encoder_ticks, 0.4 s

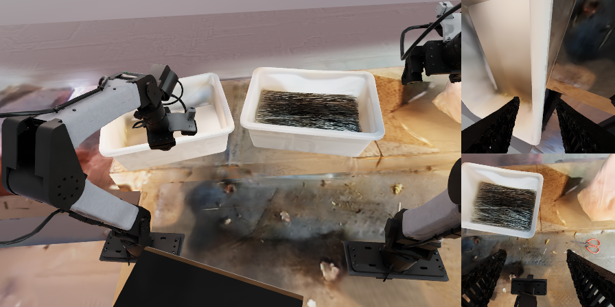R joints -13 76 100 -85 -6 -13, 274 -351 327, 49 1 -87, 2 -100 0, 94. L joints -14 75 59 -59 -12 60, 268 279 142, 29 14 -95, -91 -26 -32, 58. Camera -256 -7 704, 64 12 -76, 9 -99 -9
1902,2918,3186,1086,1975,1903,94,1886,2903,2721,1380,1913,2735,58

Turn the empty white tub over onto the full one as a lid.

1902,2918,3186,1086,1975,1903,94,1911,2959,2701,1427,1954,2751,35
